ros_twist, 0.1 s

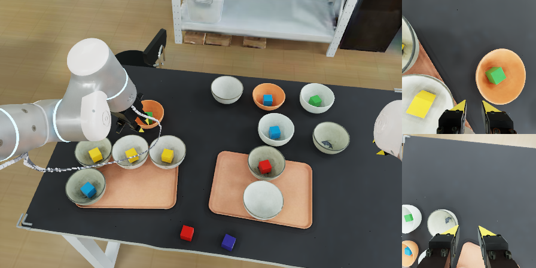R 648 -433 177, 25 6 -97, -93 -25 -26, 25. L 698 251 87, 26 -10 -96, 89 -35 28, 25. Camera 89 -15 940, 57 7 -82, 13 -99 0

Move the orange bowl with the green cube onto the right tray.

right_twist: {linear: {x: 0.000, y: 0.000, z: 0.000}, angular: {x: 0.00, y: 0.00, z: 0.00}}
right_gripper: {position: 0.025}
left_twist: {linear: {x: 0.029, y: 0.044, z: -0.007}, angular: {x: 0.00, y: 0.00, z: 0.00}}
left_gripper: {position: 0.025}
